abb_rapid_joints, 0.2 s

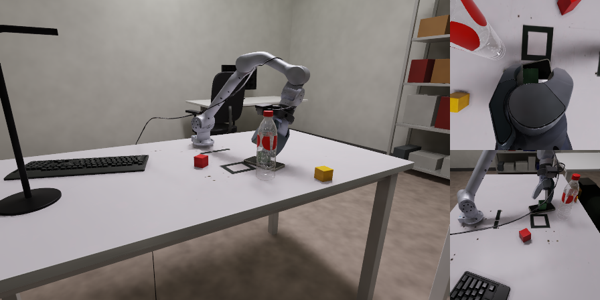R joints 26 131 -106 78 -27 -153, 388 74 60, 1 -50 -86, -100 -5 2, 68. Camera 1114 -517 334, -83 48 -28, 50 87 0
MoveAbsJ [26.4,130.9,-105.6,77.8,-27.4,-153.3], vmax, fine, tool0;
g_MoveTo 67.9;

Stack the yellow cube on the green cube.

MoveAbsJ [26.4,130.4,-111.2,83.1,-27.4,-153.3], vmax, fine, tool0;
g_MoveTo 72.1;
